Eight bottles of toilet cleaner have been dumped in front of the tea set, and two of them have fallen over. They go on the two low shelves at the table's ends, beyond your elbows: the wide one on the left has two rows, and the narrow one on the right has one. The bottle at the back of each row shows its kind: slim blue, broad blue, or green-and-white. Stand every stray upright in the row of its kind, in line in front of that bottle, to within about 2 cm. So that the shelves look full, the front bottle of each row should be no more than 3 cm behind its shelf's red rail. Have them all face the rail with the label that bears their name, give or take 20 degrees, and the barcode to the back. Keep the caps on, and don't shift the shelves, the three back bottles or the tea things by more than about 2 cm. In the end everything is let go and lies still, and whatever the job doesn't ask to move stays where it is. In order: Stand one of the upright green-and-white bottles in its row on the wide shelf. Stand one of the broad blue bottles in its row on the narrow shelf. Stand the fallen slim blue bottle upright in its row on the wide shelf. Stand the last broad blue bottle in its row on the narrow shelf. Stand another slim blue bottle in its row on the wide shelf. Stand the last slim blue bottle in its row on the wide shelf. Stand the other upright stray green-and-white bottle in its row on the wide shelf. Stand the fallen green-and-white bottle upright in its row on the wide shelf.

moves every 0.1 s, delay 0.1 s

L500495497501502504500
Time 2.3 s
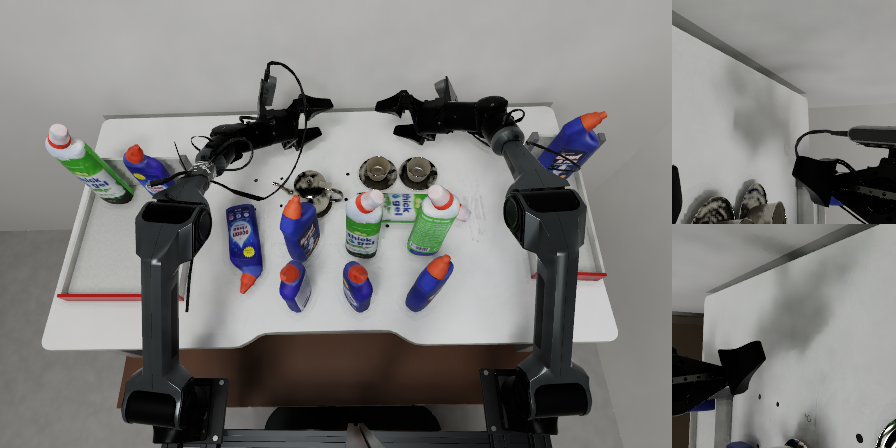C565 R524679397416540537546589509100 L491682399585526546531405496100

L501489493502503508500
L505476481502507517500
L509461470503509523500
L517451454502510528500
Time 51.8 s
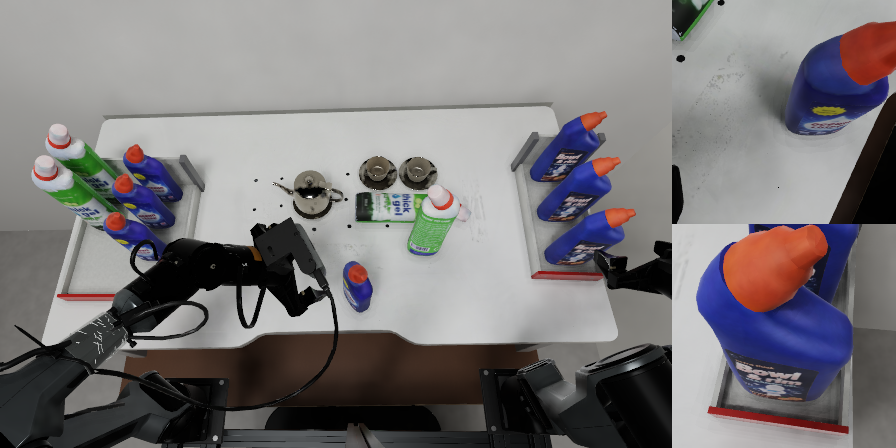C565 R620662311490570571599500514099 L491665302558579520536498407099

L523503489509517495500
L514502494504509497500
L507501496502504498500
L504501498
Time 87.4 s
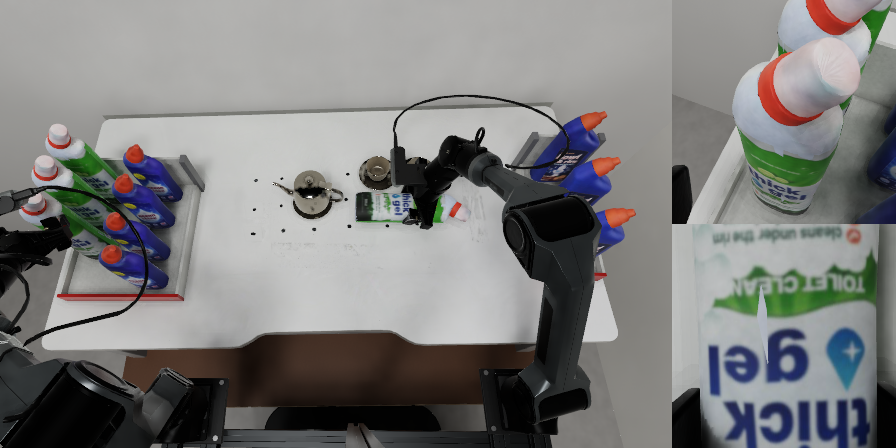C565 R535707353463593498501503600068 L368651319472564572593501536091

R499496501
R498489501501501500490
R498480501
R498471501
R499464501
R500459502
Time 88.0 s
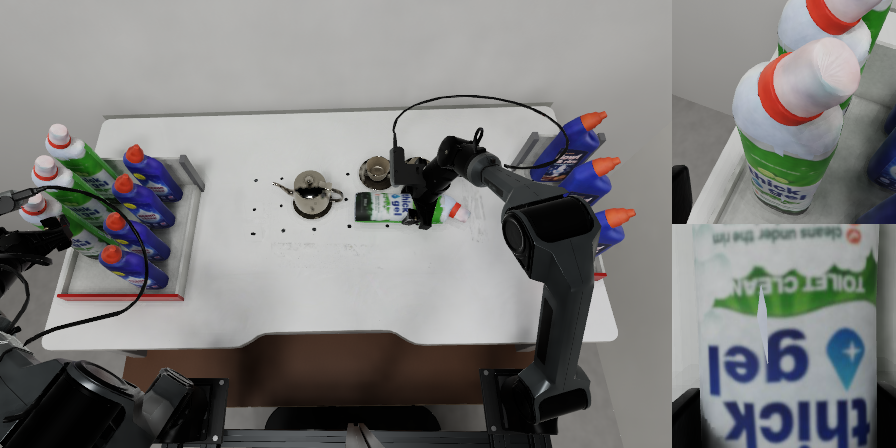C565 R534707352465594497502504600068 L368651319472564572593501536091

R500460505503499501490
R499464508504500502490
R499469508505500502490
R499473507504500502490
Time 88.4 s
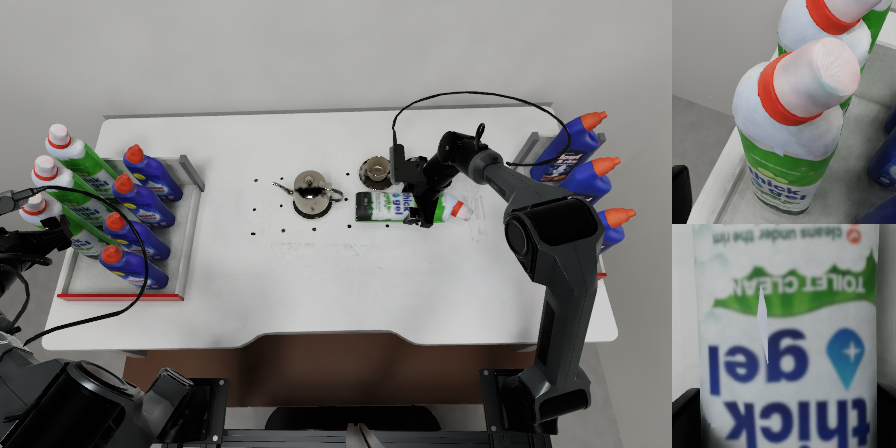C565 R534704351465594496502505600068 L368651319472564572593501536091

R499473507504500502490
R499473507504500502490
R499477507504501502490
R500485505
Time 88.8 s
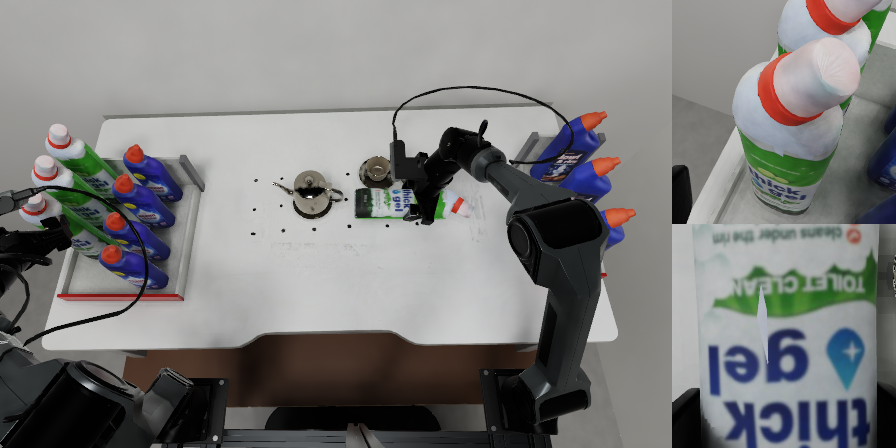C565 R534698352464593498501502600068 L368651319472564572593501536091

R501494503
hold
hold
hold
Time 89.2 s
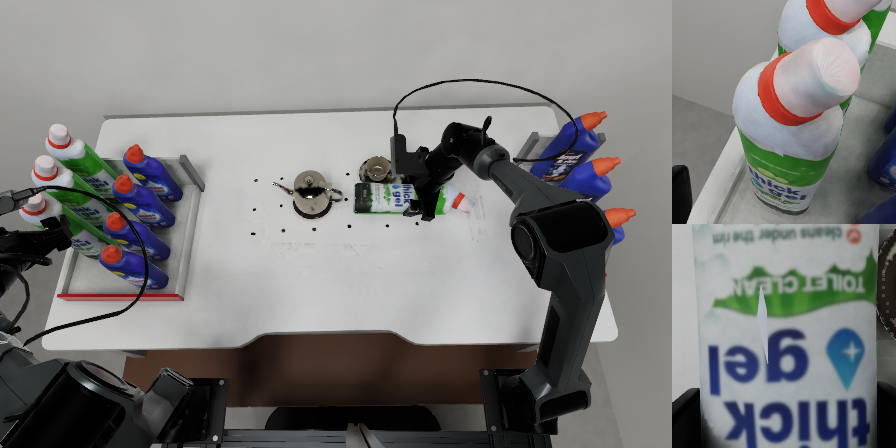C565 R534697353464593499501502600068 L368651319472564572593501536091

hold
R502496502502498498490
R504492504504495495490
R507482508510490490490
R509473511514486486490
R502464514518482484490
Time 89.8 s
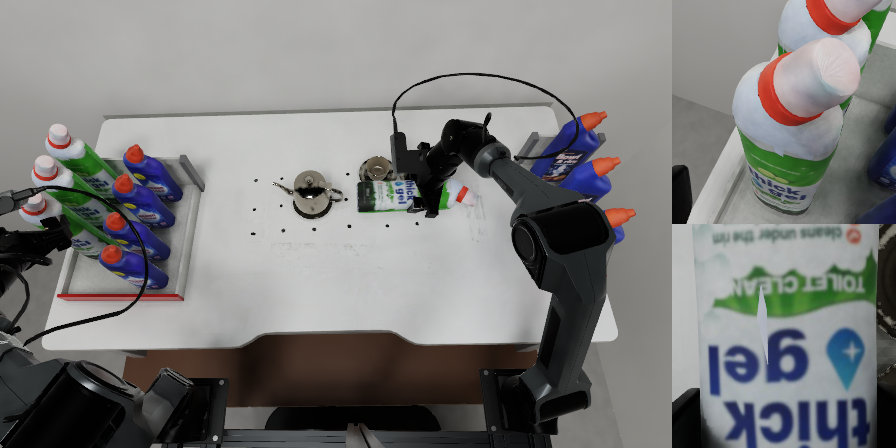C565 R536693355471596504493494600068 L368651319472564572593501536091

R495459516520480483490
R485457518522479483490
R479456518523478483490
R470456519525478485490
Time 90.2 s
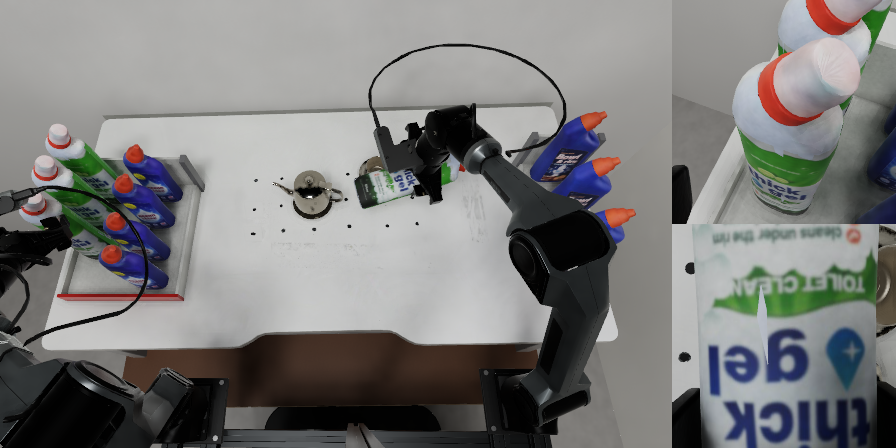C565 R533680360486597519468478592068 L368651319472564572593501536091

R464457519526478486490
R456458519527478487490
R449458520529478488490
R442459520530478489490
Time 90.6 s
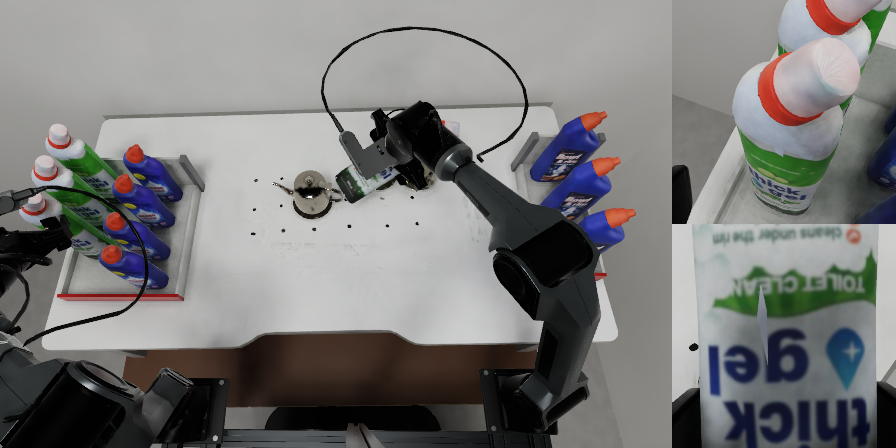C565 R518667364493591542441463571068 L368651319472564572593501536091

R437463519530477490490
R431469515530477490490
R428473512530477490490
R424477508530476490490
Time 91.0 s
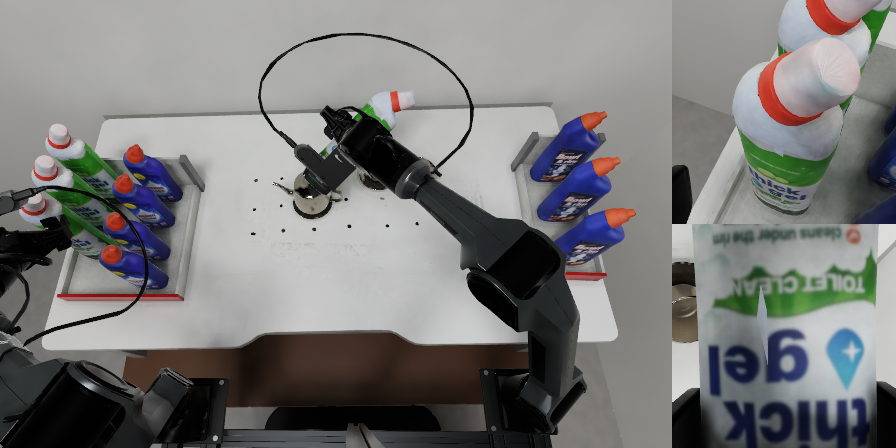C565 R500661366491579560423456547068 L368651319472564572593501536091

R421479504530476491490
R419485500530475491490
R418489496530475491490
R421496492529474490490
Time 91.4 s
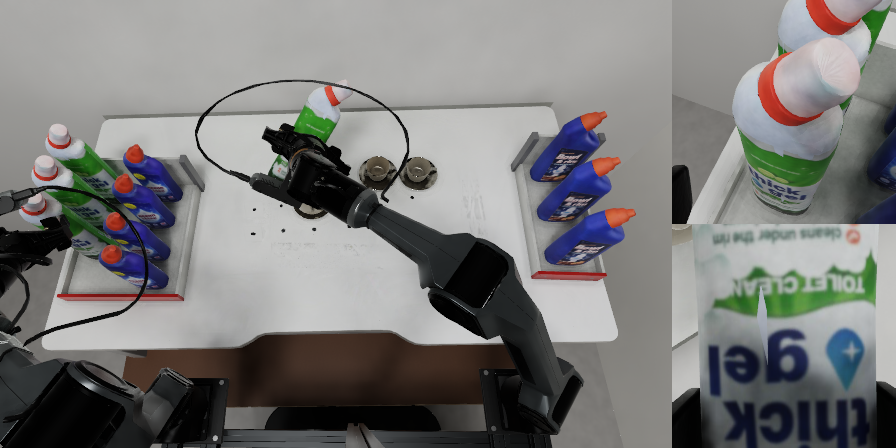C565 R476661365482563575410458514068 L368651319472564572593501536091

R424502488529475488490
R433510487528476485490
R439515486527477482490
R448518487525479482490
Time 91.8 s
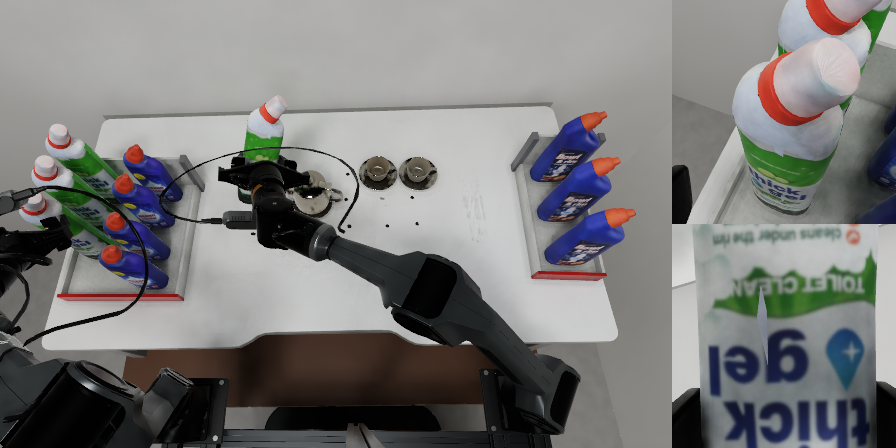C565 R453671360470546583405477479068 L368651319472564572593501536091

R454518487524481482490
R465510489520484486490
R474503492516488490490
R483492496511492495490
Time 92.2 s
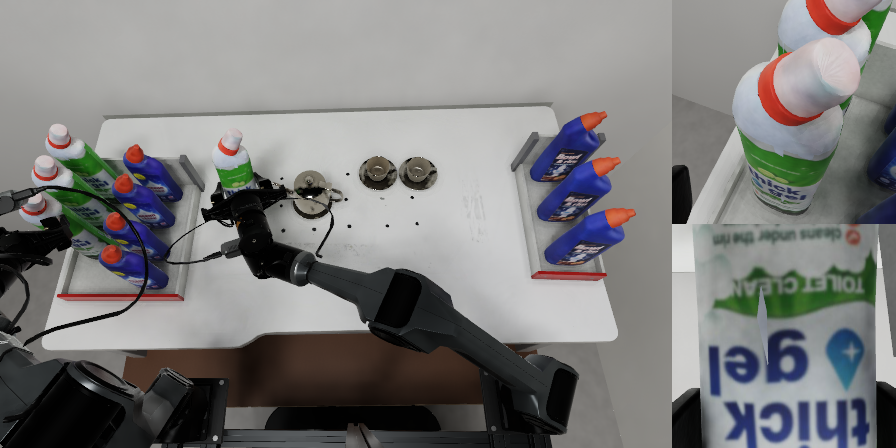C565 R444681356464540584407495463068 L368651319472564572593501536091

R489484499509495498490
R492480500507496500490
R494480500507497500490
R494482500506497500490
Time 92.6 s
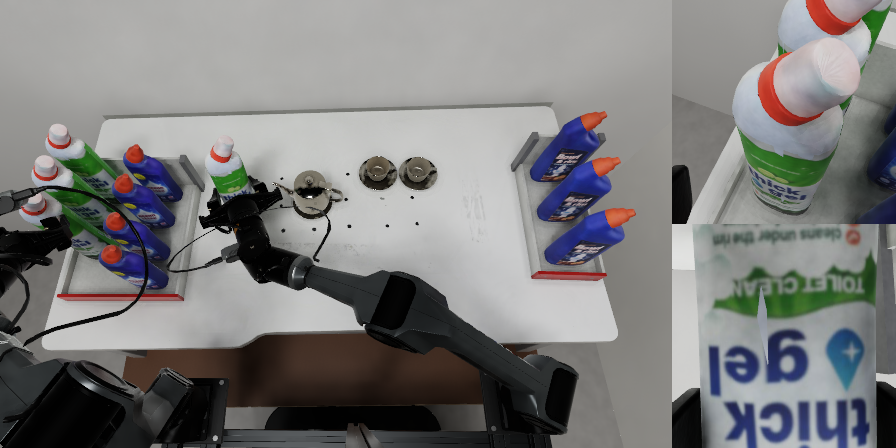C565 R443681356463538584408497461068 L368651319472564572593501536091

R494482500506497500490
R495484499505497500490
R496488499503498500490
R498492500
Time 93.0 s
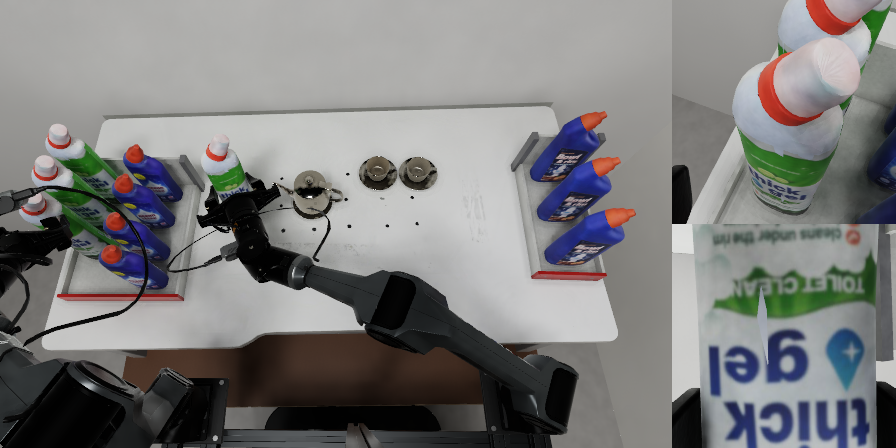C565 R442679356461535585409500458068 L368651319472564572593501536091

R500494500
R500496500
R500498500
hold
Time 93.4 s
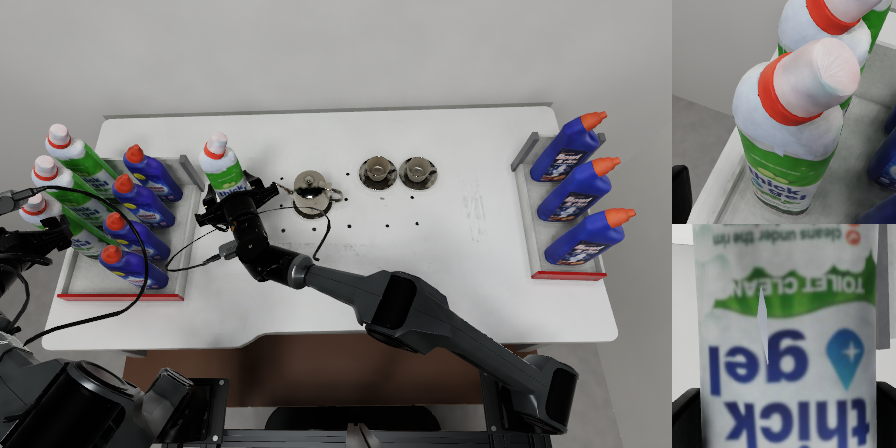C565 R441677356460534585409499458068 L368651319472564572593501536091

hold
hold
R499508499500502499490
R498515499499503498490
R500521500499503498490
